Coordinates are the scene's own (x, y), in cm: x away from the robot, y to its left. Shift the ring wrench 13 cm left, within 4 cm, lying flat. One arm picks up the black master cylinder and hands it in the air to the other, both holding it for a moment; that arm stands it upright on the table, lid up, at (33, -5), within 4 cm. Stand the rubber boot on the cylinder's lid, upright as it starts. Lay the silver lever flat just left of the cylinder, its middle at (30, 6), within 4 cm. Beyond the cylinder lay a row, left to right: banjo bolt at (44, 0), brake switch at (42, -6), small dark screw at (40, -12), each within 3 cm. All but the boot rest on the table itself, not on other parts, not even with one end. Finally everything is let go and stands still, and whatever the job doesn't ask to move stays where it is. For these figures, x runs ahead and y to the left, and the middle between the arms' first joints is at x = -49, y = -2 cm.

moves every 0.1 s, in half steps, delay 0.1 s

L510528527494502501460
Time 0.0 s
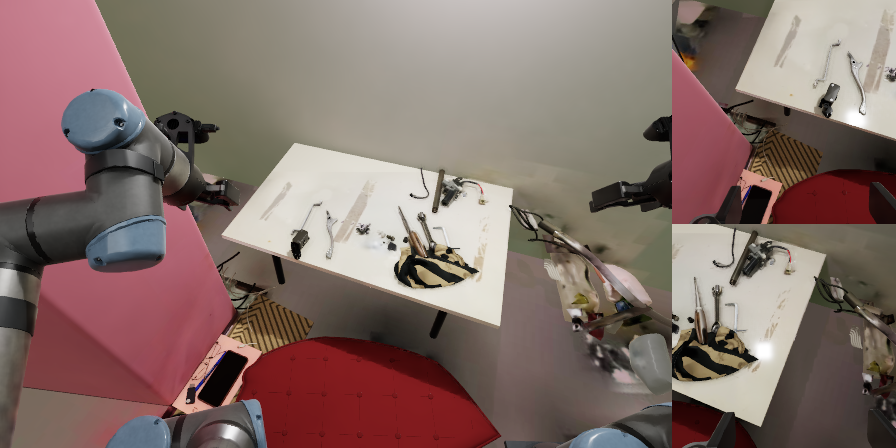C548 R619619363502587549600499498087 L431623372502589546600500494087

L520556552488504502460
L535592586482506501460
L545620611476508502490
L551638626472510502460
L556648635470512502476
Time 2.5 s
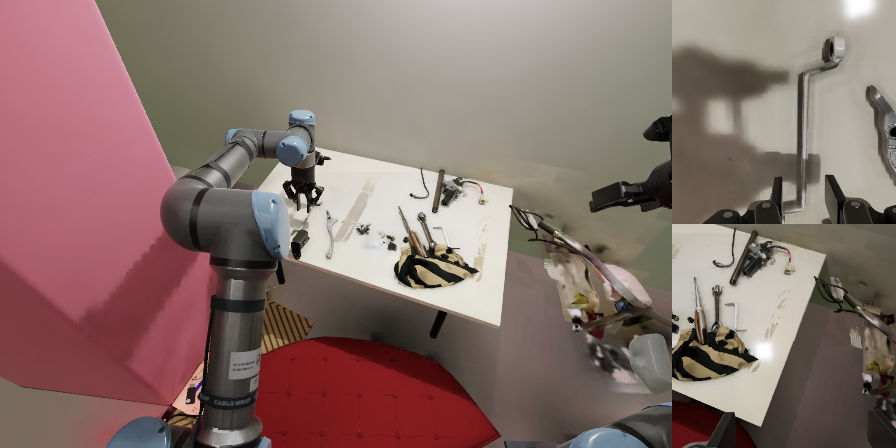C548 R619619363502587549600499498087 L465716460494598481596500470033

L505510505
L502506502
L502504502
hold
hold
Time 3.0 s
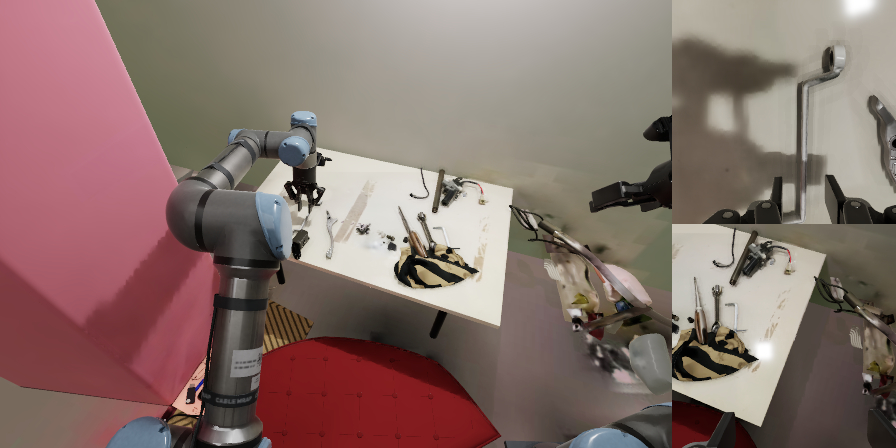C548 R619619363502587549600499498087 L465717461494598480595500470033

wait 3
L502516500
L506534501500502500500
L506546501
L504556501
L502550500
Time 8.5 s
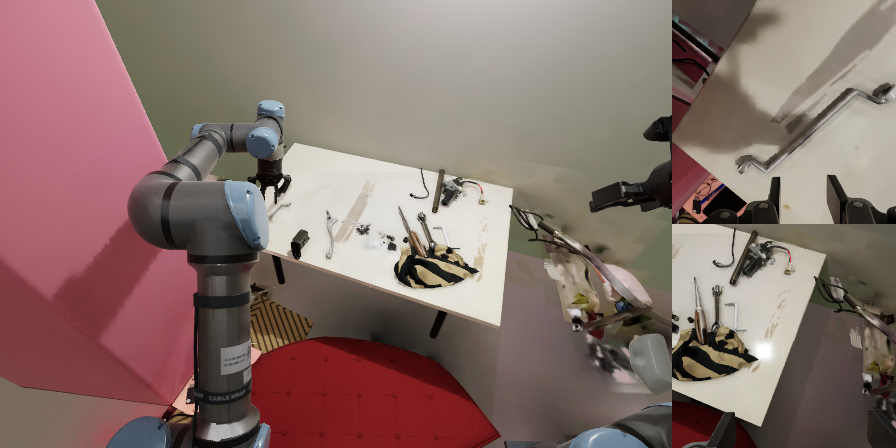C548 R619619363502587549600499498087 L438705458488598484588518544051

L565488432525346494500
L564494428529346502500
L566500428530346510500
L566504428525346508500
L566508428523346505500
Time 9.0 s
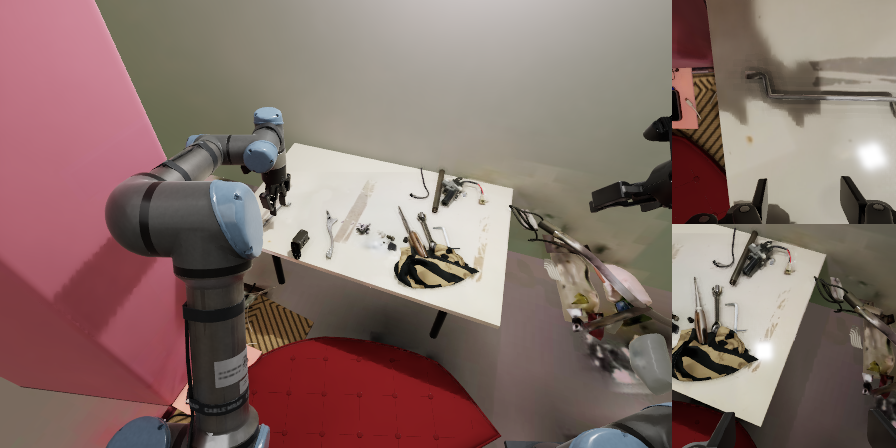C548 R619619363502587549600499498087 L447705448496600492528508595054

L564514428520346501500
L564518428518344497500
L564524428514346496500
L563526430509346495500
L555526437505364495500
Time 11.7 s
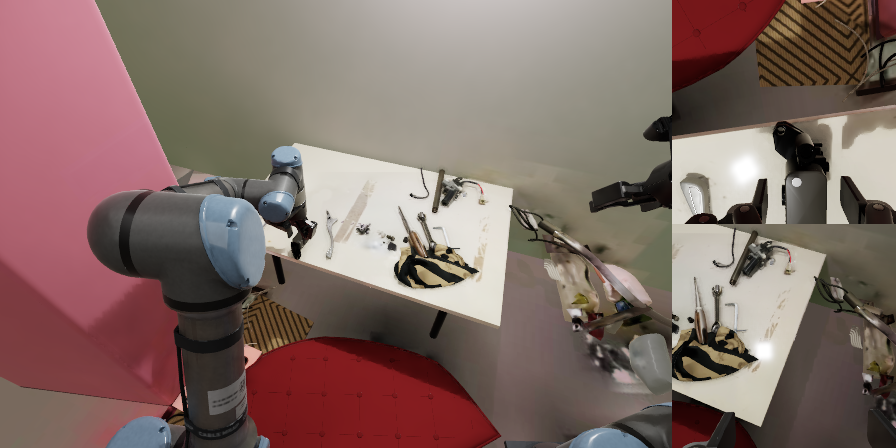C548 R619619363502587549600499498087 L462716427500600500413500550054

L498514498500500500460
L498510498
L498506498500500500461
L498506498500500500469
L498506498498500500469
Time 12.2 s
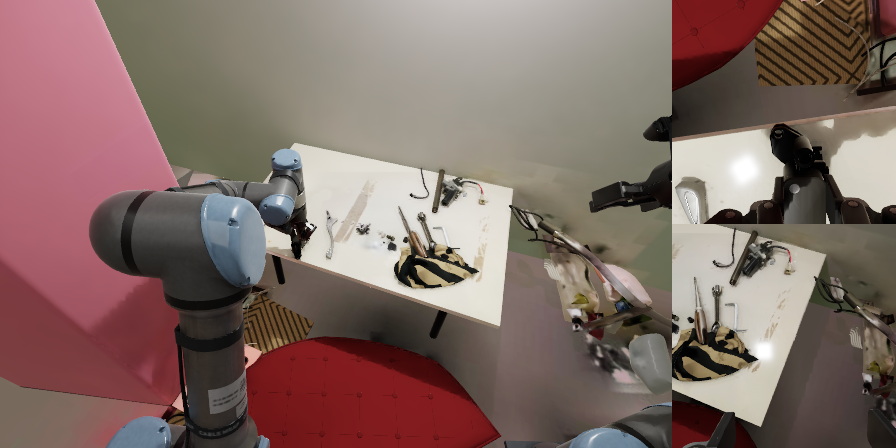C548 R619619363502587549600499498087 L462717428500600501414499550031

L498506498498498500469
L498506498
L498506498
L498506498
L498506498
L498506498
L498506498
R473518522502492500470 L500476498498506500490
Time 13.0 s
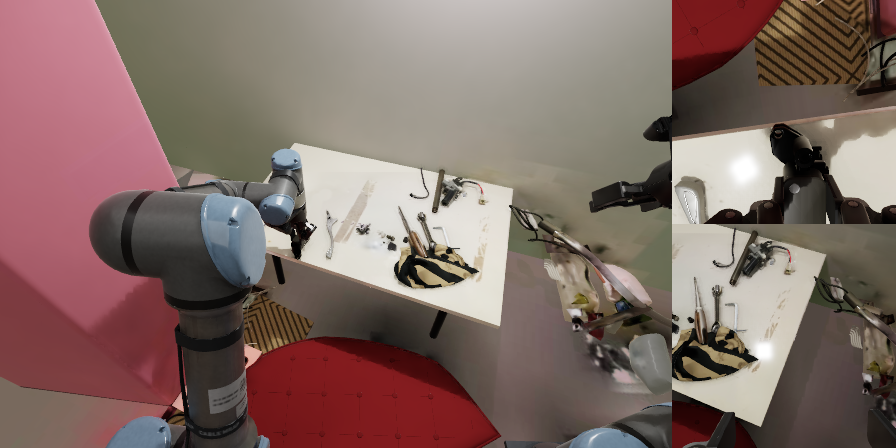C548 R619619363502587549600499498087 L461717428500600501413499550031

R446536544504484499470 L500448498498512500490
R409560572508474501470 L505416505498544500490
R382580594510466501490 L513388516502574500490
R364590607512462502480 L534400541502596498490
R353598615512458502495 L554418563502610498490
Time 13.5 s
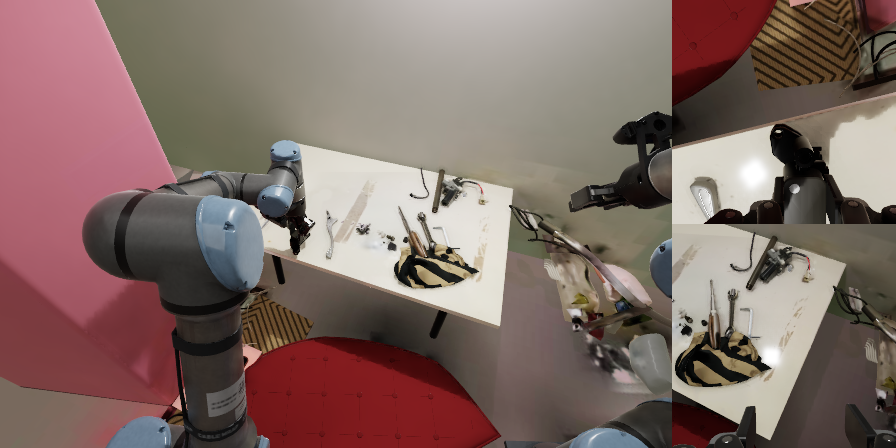C548 R608626372496585552600499509057 L462708428500600500425500566031

R347600617512458502500 L573440584500616500490
R345602618512456502500 L585458597500620500490
R343604618513456504500 L592470604500620500490
R343604618513456504500 L595474607500622500490
R345604618513456506500 L595476609500620500490
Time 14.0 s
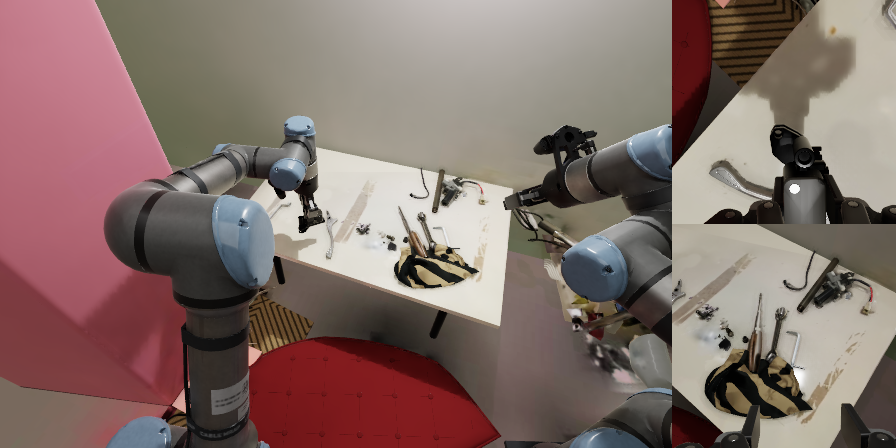C548 R586641390483581555595500530058 L473700442500600500477500597031

R345604618513456506500 L597478609500620500490
R345604618513456506500 L590480602500612500490
R345606618513456506500 L585482595500604500490
R345606618513456506500 L562486568500576500490
R344602620513456508500 L541492545500550500490
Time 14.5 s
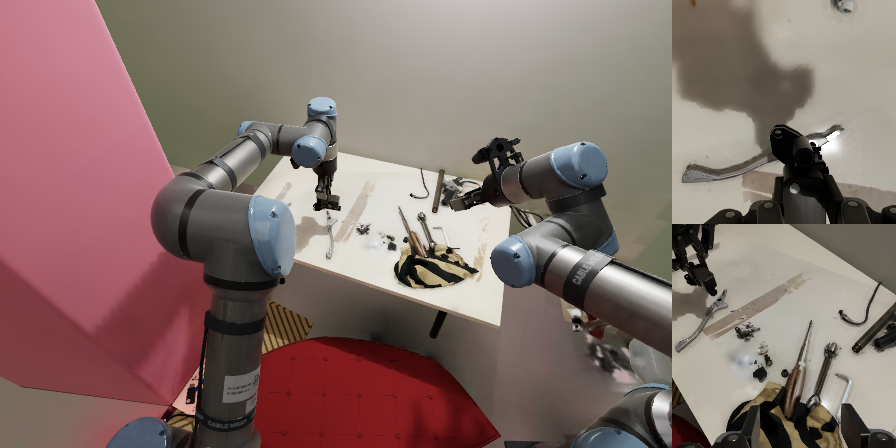C548 R563656408468577555586500551058 L487697457500600500535500594031

R344602620511456508500 L524496525500528500490
R344602620511456508500 L512498512500514500490
R344602620510456511500 L507498505500506500490
R345602618510456511500 L505500503
R345602618510456511500
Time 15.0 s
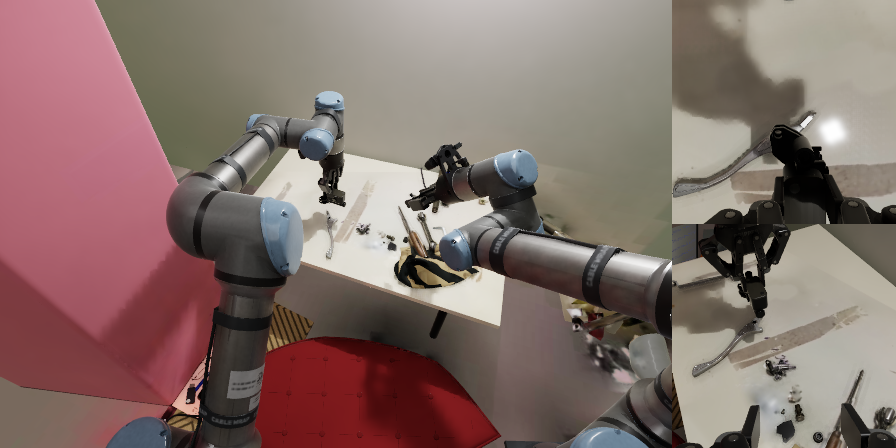C548 R540671426452572550572500569058 L489697460500600500546500589031

R345604618510456511500
R347604617510456511500
R347604617508456511500
R366592605508462511500
R384580590505466509500
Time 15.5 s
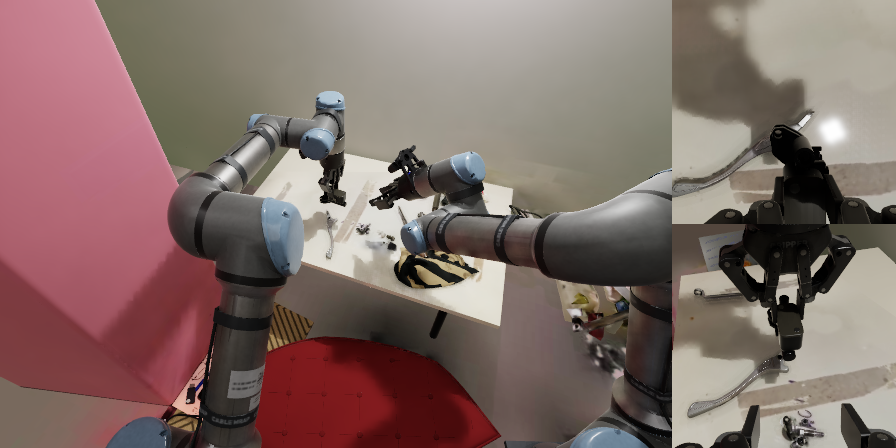C548 R516686444438567540555500584058 L490697460500600500546500589031

R420556562505476507500
R449536540503484504500
R473522522502492502500
R488512512
R495506505
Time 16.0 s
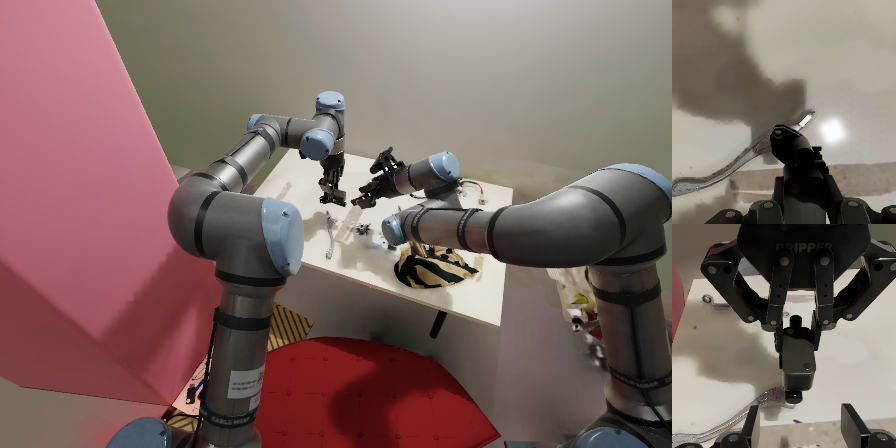C548 R507693451432564535546500589058 L490697460500600500546500589031

R496504503
hold
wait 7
R481510511
R463520522
R449526528
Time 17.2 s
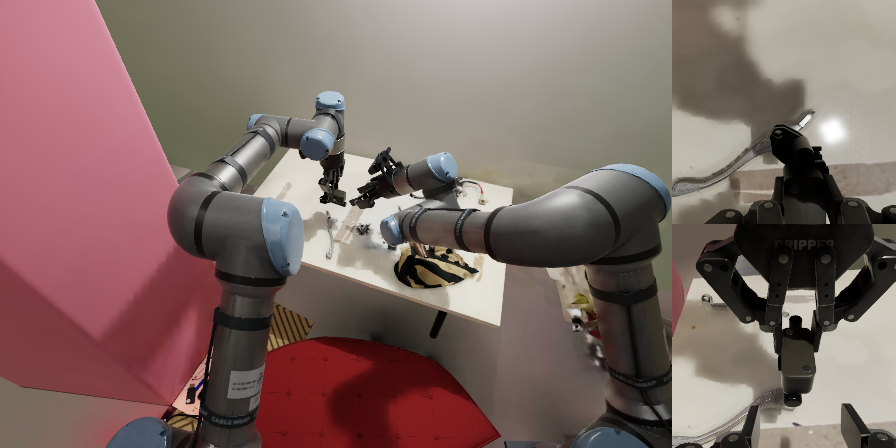C548 R505693452432564535546500589058 L490697460500600500546500589031

R444530532
R446528530
R449526528
R464520519
R476514514
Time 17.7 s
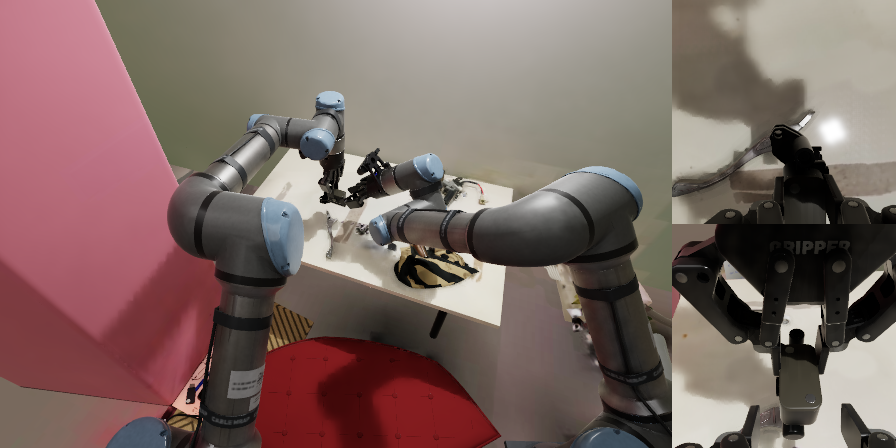C548 R498697456432564535546500589058 L490697460500600500546500589031

R487510508498500500460
R492506503498500500460
R496504503498500500460
hold
R498502500500500500460
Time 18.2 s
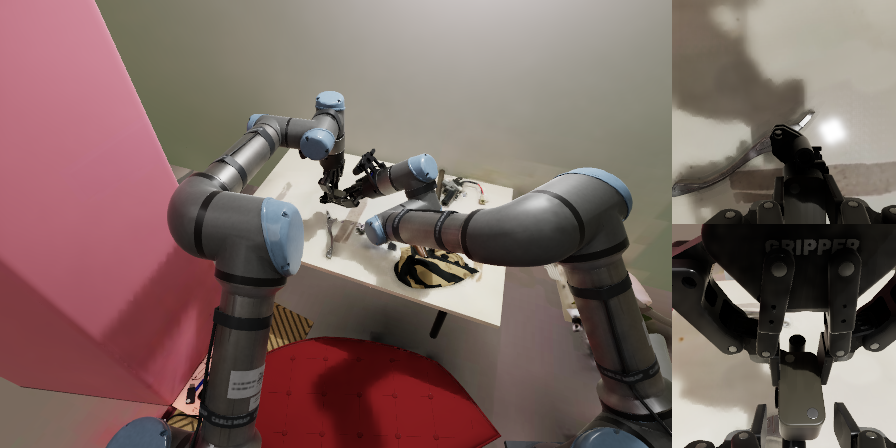C548 R496698457432564535546500589034 L490697460500600500546500589031

R500502500500500500466
R500502500500500500469
R500502500500500500469
R500502500500500500469
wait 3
L500500498500500500523
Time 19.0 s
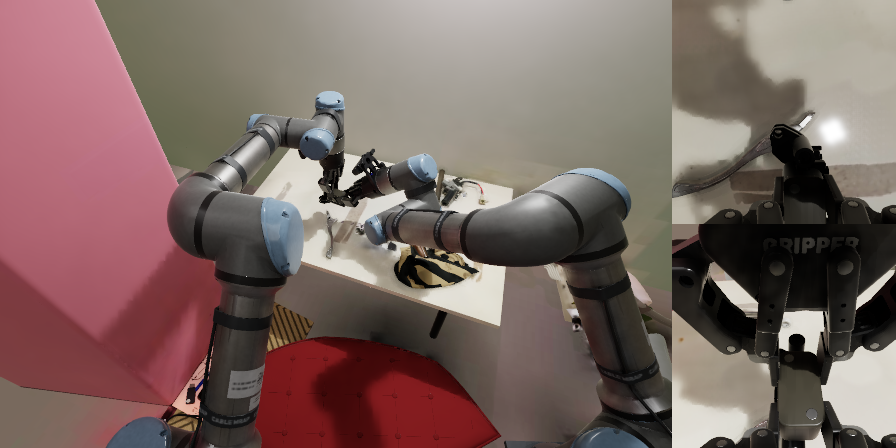C548 R496698457432564535546500589031 L489697460500600500546500589031

L500500498500500500523
L500500498500500500523
L500500500500500500523
L492472497500502500518
L483444496500504500500
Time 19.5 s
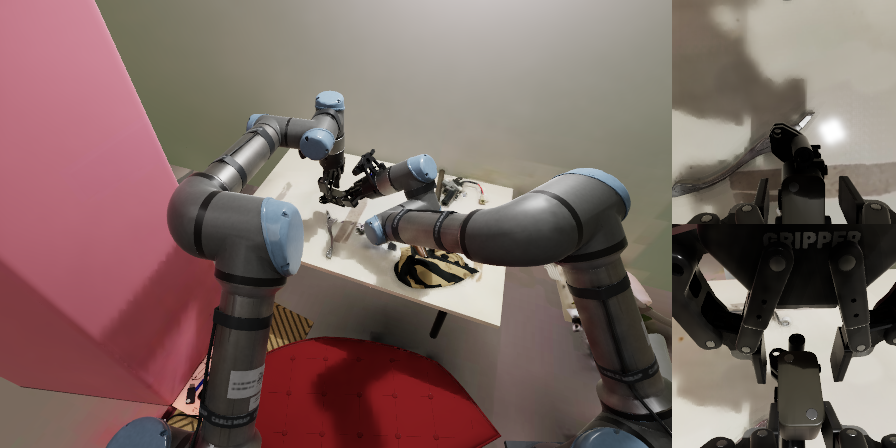C548 R496699457432565535546500589031 L489696460500600500546500589054

L461456467500536500500
L441476440500566500500
R533502519 L455532426500590500479
R562508539 L475584423500602500479
R596514561 L497622428500608500479
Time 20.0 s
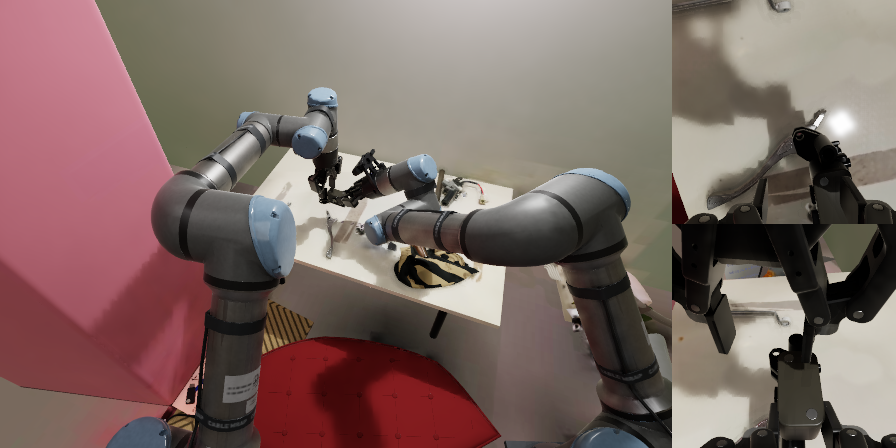C548 R497699458432564535546500589031 L484694453500600500568500573054

R618520576 L514646431500610500490
R632522584 L521644438500602500493
R638524589 L524636446500594500500
R627540580 L519602461500566500500
R611556571 L512572472498544500500
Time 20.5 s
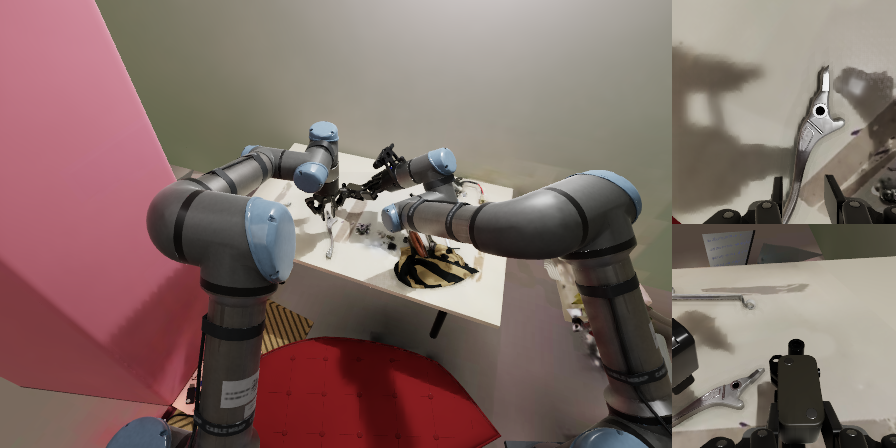C548 R515702470432564535546500589031 L486713445500600500596499529032

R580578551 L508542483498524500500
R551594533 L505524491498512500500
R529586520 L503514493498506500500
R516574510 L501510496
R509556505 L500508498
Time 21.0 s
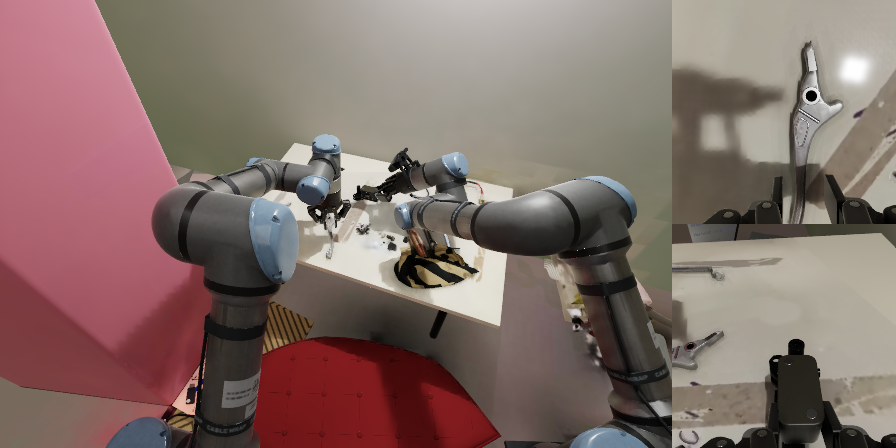C548 R525714475432565535546500589031 L487718443500600500598500519032

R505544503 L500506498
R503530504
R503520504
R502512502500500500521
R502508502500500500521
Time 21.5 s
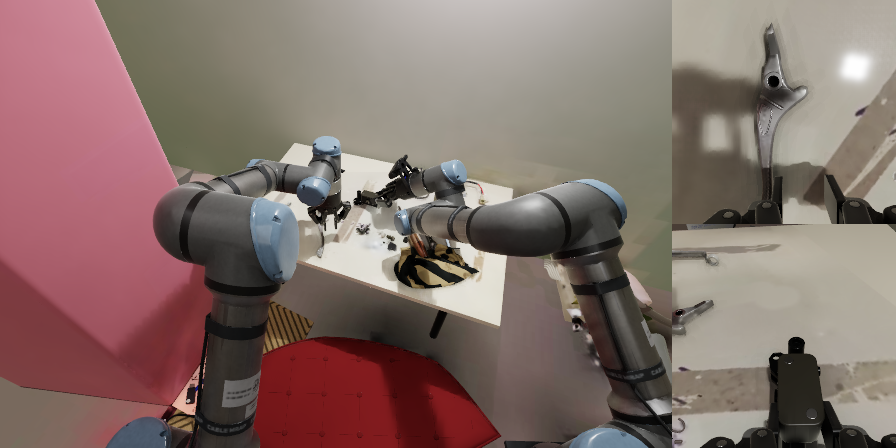C548 R525718476432564535546500589031 L487719442500600499598500519032

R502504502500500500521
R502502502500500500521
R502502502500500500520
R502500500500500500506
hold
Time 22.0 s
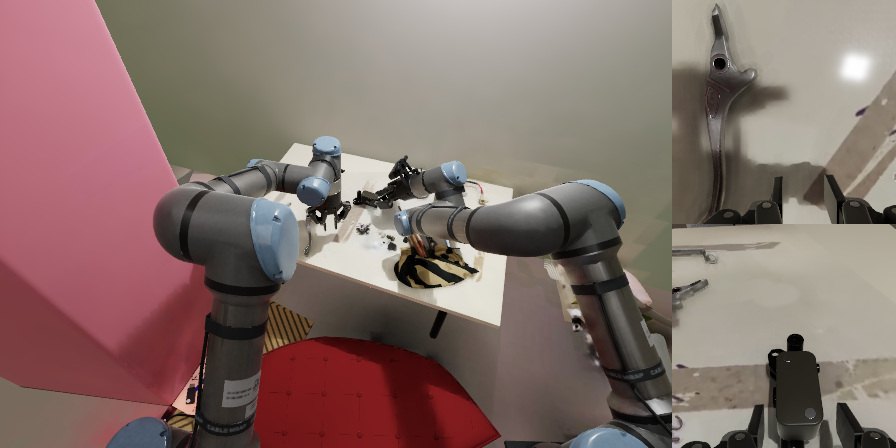C548 R525719476432564535546500589052 L487719442500600499598500519032

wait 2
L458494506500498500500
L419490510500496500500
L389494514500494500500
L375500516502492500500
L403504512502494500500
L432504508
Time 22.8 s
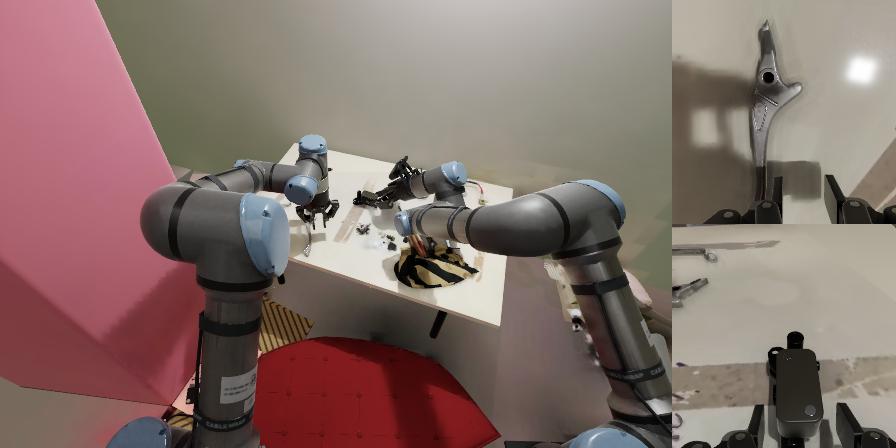C548 R525720476432564535546500589052 L474719444500600499598500521032

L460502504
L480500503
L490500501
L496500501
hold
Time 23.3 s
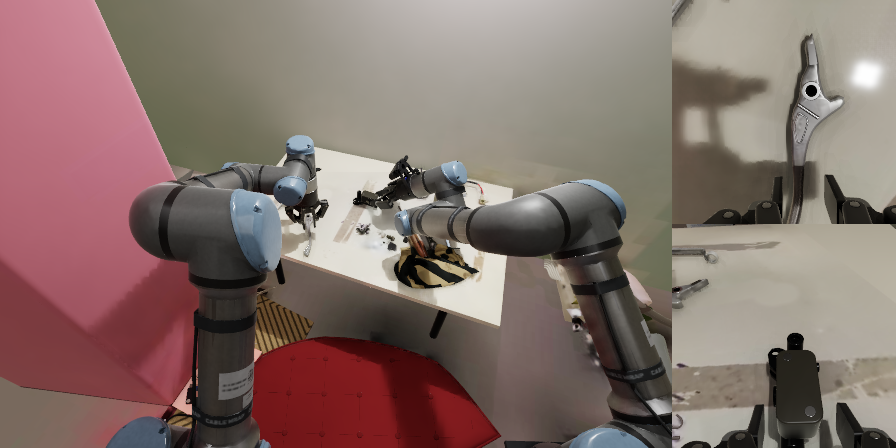C548 R525719476432564535546500589052 L469719445500600500597500522032

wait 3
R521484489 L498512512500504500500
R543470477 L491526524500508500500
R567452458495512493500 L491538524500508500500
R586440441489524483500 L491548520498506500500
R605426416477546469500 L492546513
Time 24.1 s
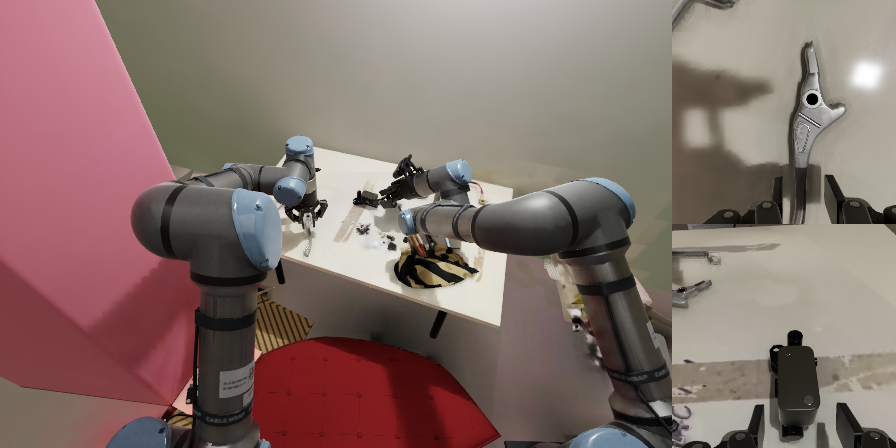C548 R530715473434566536548500588052 L468722447500600500598500520032

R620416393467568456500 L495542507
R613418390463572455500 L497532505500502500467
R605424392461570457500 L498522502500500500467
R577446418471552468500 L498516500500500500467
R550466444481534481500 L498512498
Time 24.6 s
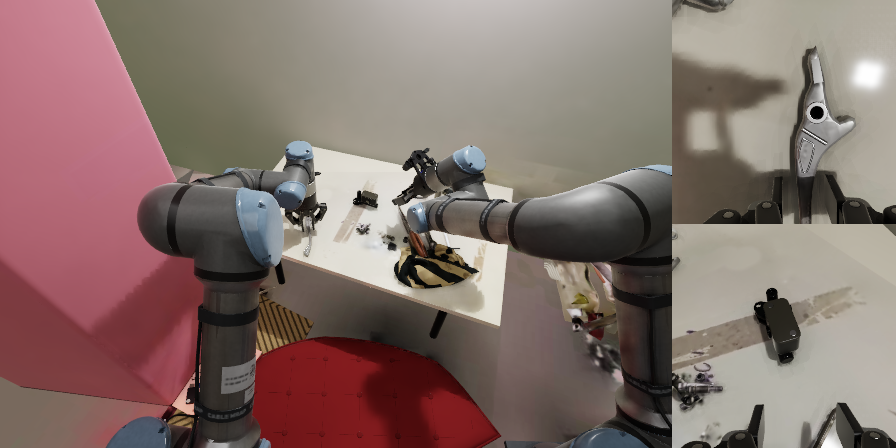C548 R546703459462583540574501568052 L468726448500600500598500519018

R530482467490520489500 L498508498498500500482
R516494484495510495500 L498508498498500500487
R507498491 L498508498498500500487
R503500495 L498508498498500500487
L498508498
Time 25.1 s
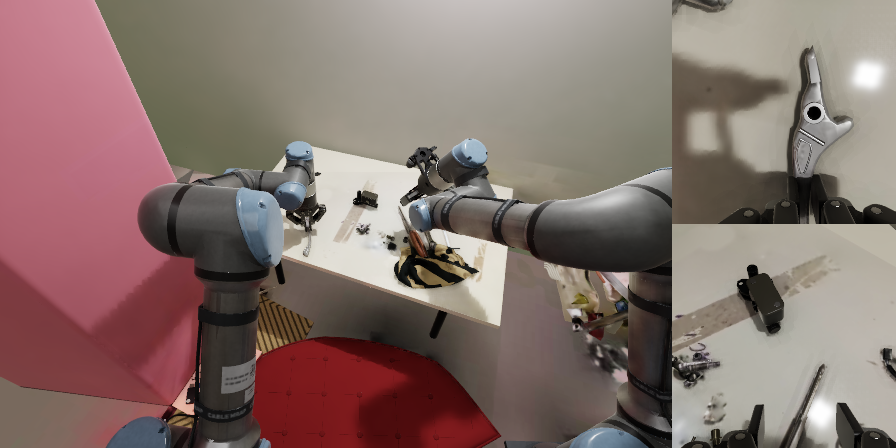C548 R550701455469586540579500561052 L468726448500600500598499519013

L498508498
L498508498
L498508498
L498508498
R497510492495526497477 L497476496
R496518484491554495477 L497444496
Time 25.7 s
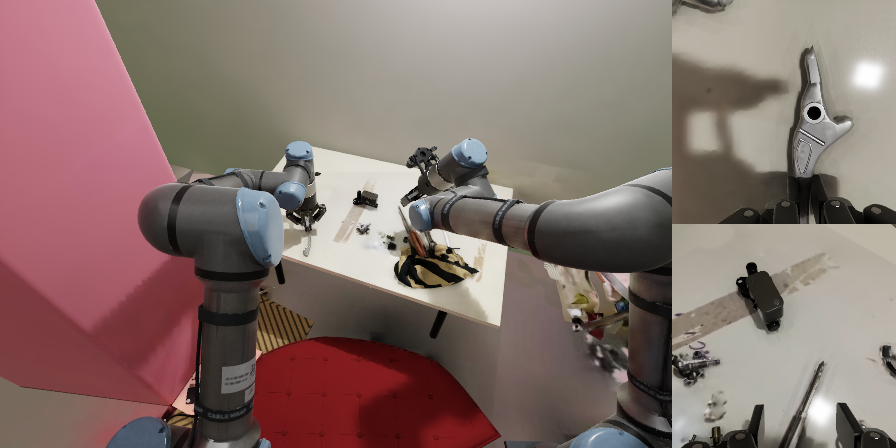C548 R550701454470587540580500560052 L468726448500600500598500519013

R494530473485590494477 L524428525
R493536463481616493490 L551412557
R491542455479634495486 L584430593
R491544451477644495500 L612454619
R490544449476650500500 L626478631
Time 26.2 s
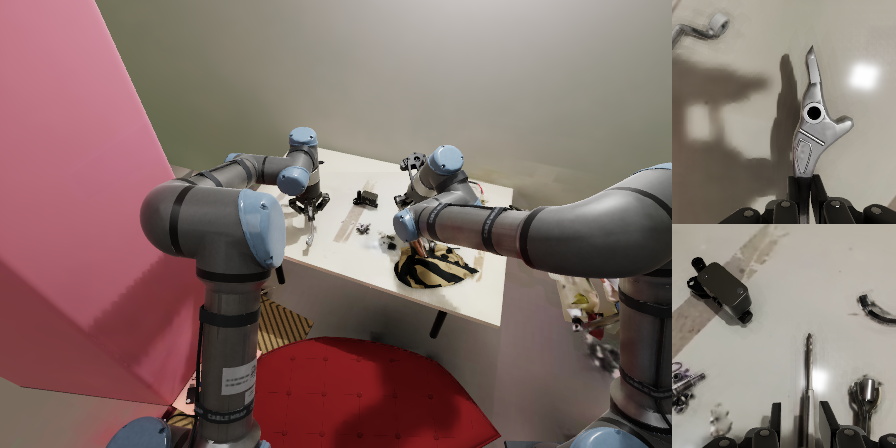C548 R549706449494592540599501512029 L474716455500600500598500519013

R488542449476652502500 L634492640
R488546447477654507500 L610524613
R488548447477654509500 L585554585
R486548445480656513500 L554564553
R486548445482654517500 L532564528
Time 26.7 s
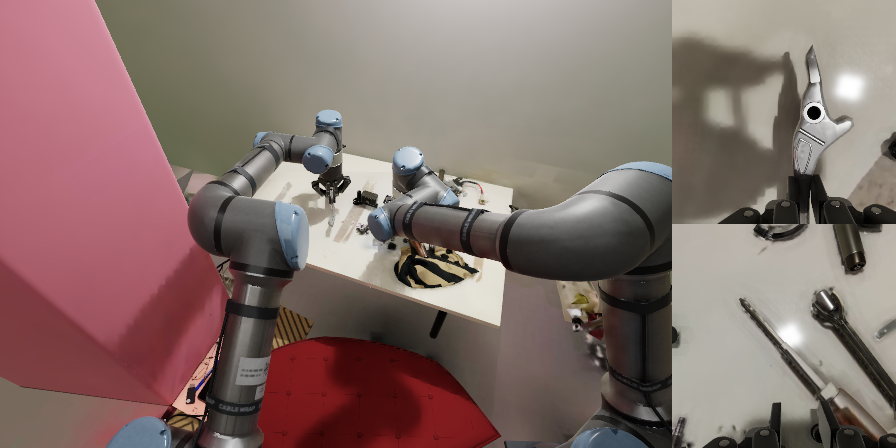C548 R547713442516596522579501438029 L490718473500600500598500519013

R485544452486636516500 L518554514
R486538458490618516500 L509546507
R490526471494584511500 L507532503
R495518482495554507500 L504520501
R499510492499530504500 L502512500500500500516
